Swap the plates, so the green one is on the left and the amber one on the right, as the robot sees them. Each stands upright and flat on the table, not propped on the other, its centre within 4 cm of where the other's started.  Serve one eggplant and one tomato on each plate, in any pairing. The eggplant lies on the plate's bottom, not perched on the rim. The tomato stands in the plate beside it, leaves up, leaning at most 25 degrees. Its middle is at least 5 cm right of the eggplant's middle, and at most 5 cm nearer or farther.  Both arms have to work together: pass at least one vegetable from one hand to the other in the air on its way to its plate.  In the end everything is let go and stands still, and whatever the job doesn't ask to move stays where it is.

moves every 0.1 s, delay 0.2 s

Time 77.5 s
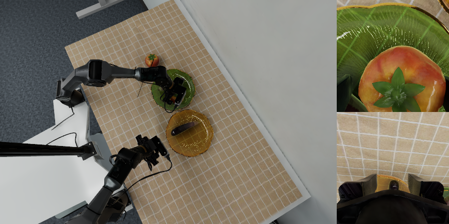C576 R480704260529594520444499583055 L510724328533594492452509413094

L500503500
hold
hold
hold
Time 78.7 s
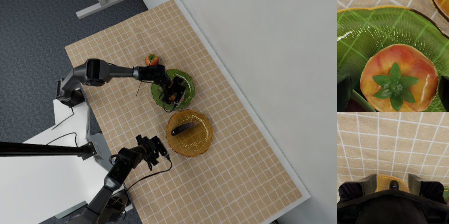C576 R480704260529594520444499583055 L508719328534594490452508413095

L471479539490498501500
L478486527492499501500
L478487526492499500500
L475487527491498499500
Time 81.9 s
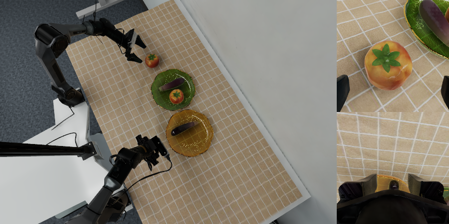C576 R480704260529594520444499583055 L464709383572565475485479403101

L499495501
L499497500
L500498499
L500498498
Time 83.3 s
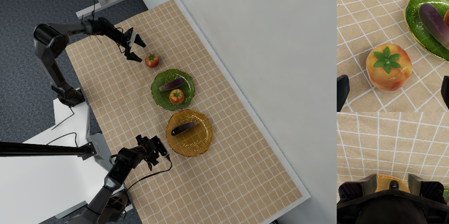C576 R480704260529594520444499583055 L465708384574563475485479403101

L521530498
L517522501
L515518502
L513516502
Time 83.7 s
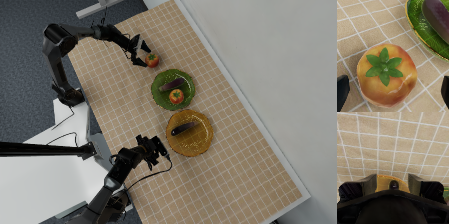C576 R480704260529594520444499583055 L471717381573563474485478404101

L512514501
L510513501
L509512502
L509512502
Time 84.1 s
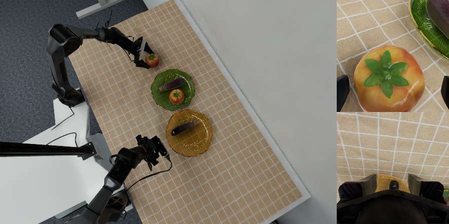C576 R480704260529594520444499583055 L474721381573563475485478404101

L509513501
L508512501
L506509501502500501494
L505506502502500501494
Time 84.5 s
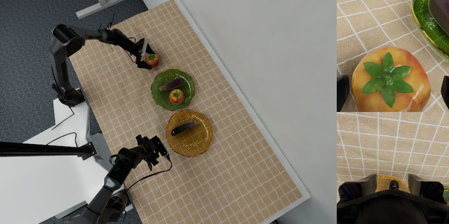C576 R480704260529594520444499583055 L476723380573563475485478404101

L504505502501500501489
L504505502501500501489
L503506502501500501489
L502505501501500501489
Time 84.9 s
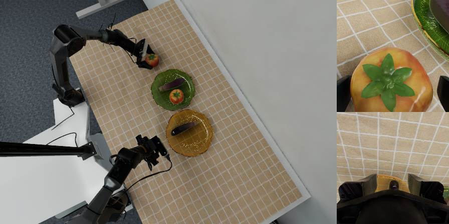C576 R480704260529594520444499583055 L476724380574563475485479403090

L501503501501500501489
L501501500500500500489
L500501500500500500489
L499501500500500500489
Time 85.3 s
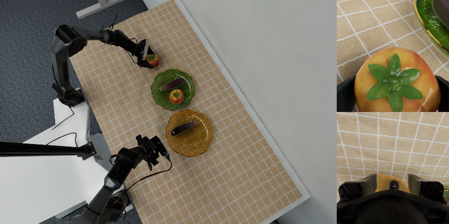C576 R480704260529594520444499583055 L477725381573564475485479403078

L499501500500500500489
L500501500500500500494
L500501500500500500494
L500500500500500500494
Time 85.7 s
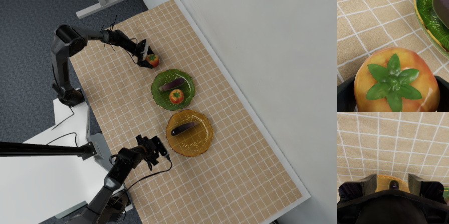C576 R480704260529594520444499583055 L477725381573564475485479403076

L500500500500499500504
hold
hold
hold
hold
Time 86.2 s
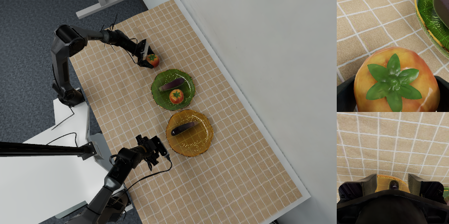C576 R480704260529594520444499583055 L477725381573564476486480403076

hold
L499486499
L500471499499501500500
L508453493499503501500
L517440487500505501500
L526447478500506502500
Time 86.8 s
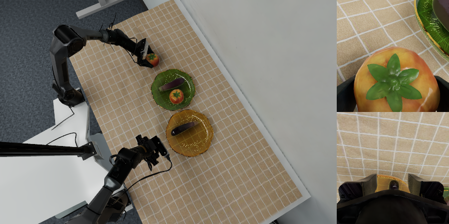C576 R480704260529594520444499583055 L477722381573564476487479403076

L531462473500507503500
L532475471500507504500
L523483478500505503500
L522490478499504503500
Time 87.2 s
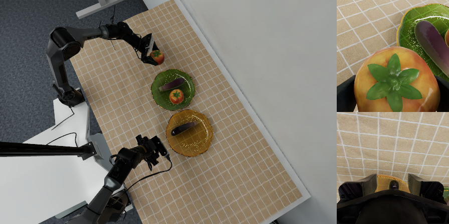C576 R480704260529594520444499583055 L486708375570566473482480404076

L525493476499504503500
L530493472500505503500
L524493476500504503500
L522493475501503502500
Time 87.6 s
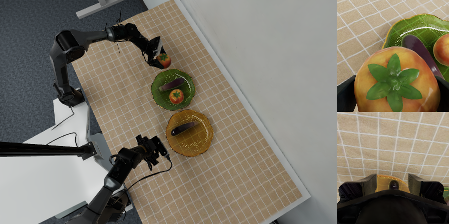C576 R480704260529594520444499583055 L495705367567568470478480405076

L523493474501503502500
L527491470501503502500
L522492477
L521492476501502501500
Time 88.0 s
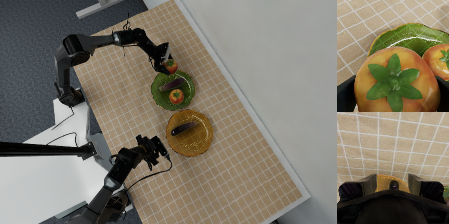C576 R480704260529594520444499583055 L503703358564570468474480406076

L522492474
L524492469502502501500
L519493474
L518494472
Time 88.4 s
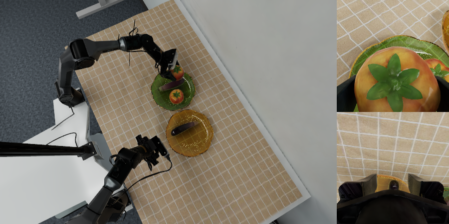C576 R480704260529594520444499583055 L510702349562571466472480406076

L518495471501501500500
L521495467
L518494474
L518494473501500498500
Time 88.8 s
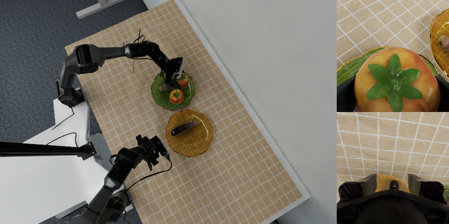C576 R480704260529594520444499583055 L516701337560572465469480407076

L519495472
L521496467501500497500
L516496473
L515497472501500497500
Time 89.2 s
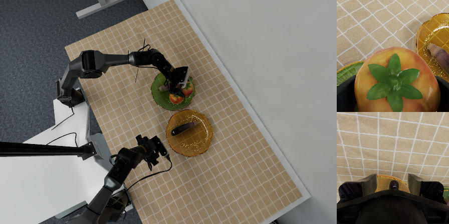C576 R480704260529594520444499583055 L521702326559572464468480408076

L515496470501500497500
L517496466501500496500
L514496472501500497500
L513495471500500496500
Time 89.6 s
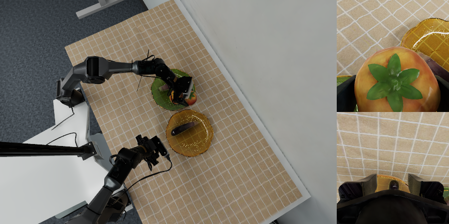C576 R480704260529594520444499583055 L524703315559572462465480408076

L513495469500499496500
L514495464500499496500
L511494471500500496500
L509494470500500496500
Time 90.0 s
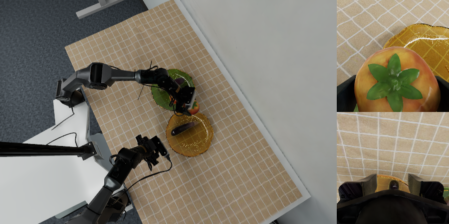C576 R480704260529594520444499583055 L527704303559571461464480409076

L509493468499500495500
L510493464499499495500
L509493470499500495500
L507495469499500495500
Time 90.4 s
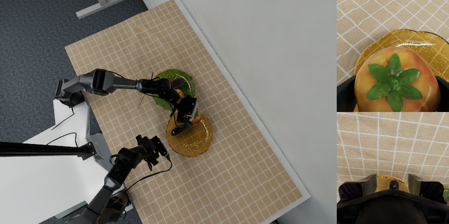C576 R480704260529594520444499583055 L529705291560569459462480410076

L507498468499500495500
L507499464498500495500
L506498471499500496500
L505507475499500496500
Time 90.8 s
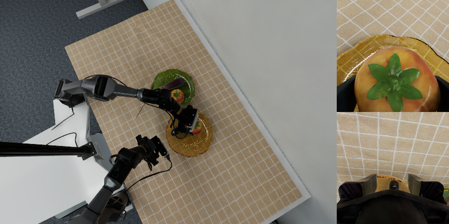C576 R480704260529594520444499583055 L529707279560567457459480411076

L506514481499499495500
L507518483499499495500
L505517485498500496500
L503517491
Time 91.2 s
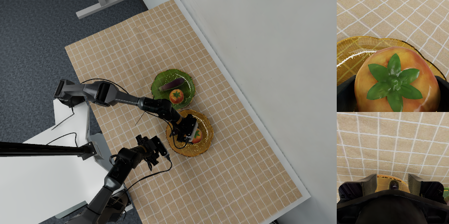C576 R480704260529594520444499583055 L529712270561566456458479412076

L503513498500499498500
L504510502500498498500
L504507503500498498500
L504505502
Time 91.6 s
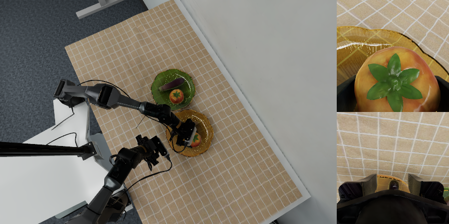C576 R480704260529594520444499583055 L529719267561565455457479412076

L504505502
L504504502
L503504502
L503504503
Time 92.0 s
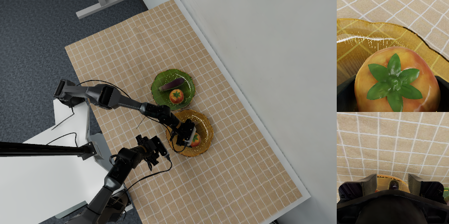C576 R480704260529594520444499583055 L529723267561565455458479412076

L504501502
L503500502
L503500503501498499520
L503500503501499499520
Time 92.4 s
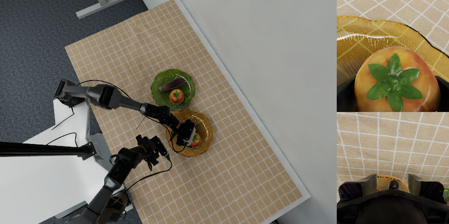C576 R480704260529594520444499583055 L529724267562564455457479412076

L502500502500499499512
L502500504
L502500504
L502501503
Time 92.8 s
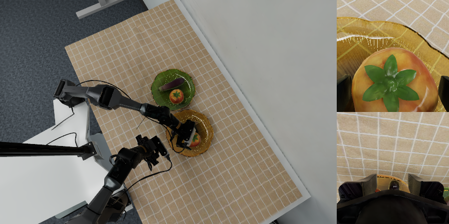C576 R480704260529594520444499583055 L529724267562564455457480412095

hold
hold
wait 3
L494489505
L489479510
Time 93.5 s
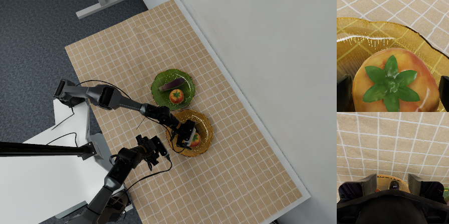C576 R480704260529594520444499583055 L530724267563564455457480412095

L478468519500499501500
L471460526500499501500
L469460529501498500500
L470465530501498500500
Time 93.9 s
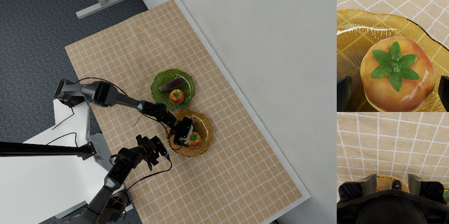C576 R480704260529594520444499583055 L524721271561566456459479411095

L470473529501498501500
L468481528500498502500
L467484527500498502500
L466486526500498502500
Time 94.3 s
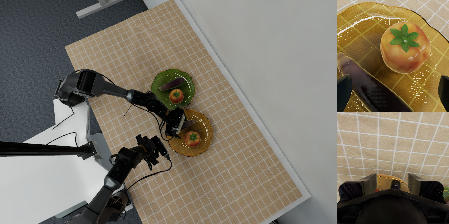C576 R480704260529594520444499583055 L514713281559569458462479410095

L476487518
L474488517500499501500
L470490518500499501500
L464491521500499502500
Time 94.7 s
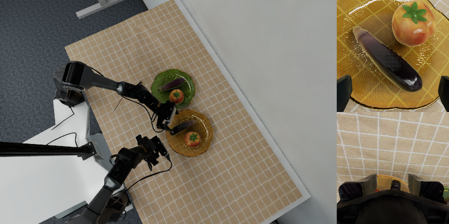C576 R480704260529594520444499583055 L504712290557571460465477409095

L473491515
L472491514500499501500
L468493513500499501500
L463494514500499502500
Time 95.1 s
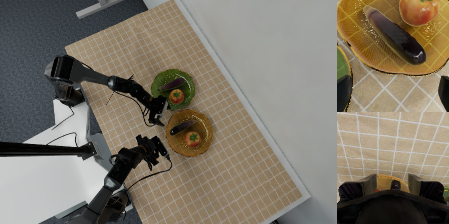C576 R480704260529594520444499583055 L494712296556574461468476408095

L471494512
L475494509500499500500
L478494507499499500500
L480495505
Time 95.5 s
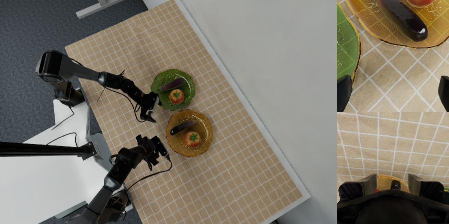C576 R480704260529594520444499583055 L483712301554576463471475408095

L483495505499500500500
L486494503
L488494502
L490494501500500499500
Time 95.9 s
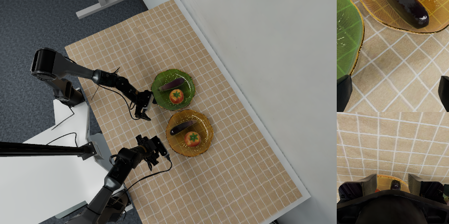C576 R480704260529594520444499583055 L477712304553576463473474407095

L490494501
L490494501500500500500
L491494501
L494494501
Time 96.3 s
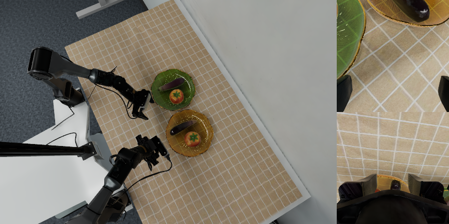C576 R480704260529594520444499583055 L473713305553577463473474407095

L496495500
L497495500
L498494499
L498494499
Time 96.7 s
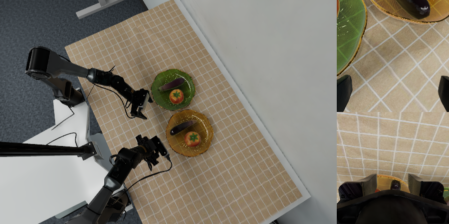C576 R480704260529594520444499583055 L472713305552577464474474407095

L498494499
L499496499
L499498499
hold
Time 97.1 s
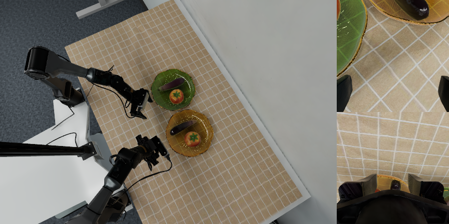C576 R480704260529594520444499583055 L472711305553577464474474407095

hold
hold
hold
hold
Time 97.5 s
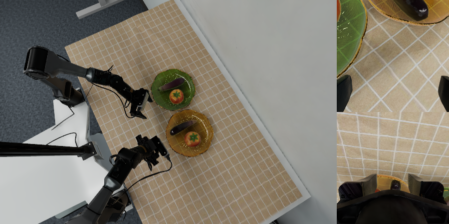C576 R480704260529594520444499583055 L472711305553576464473475407095

hold
hold
hold
hold
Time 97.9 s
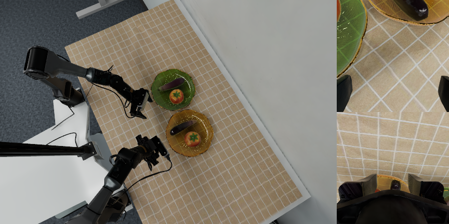C576 R480704260529594520444499583055 L472711305553577464473475407095

hold
hold
hold
hold
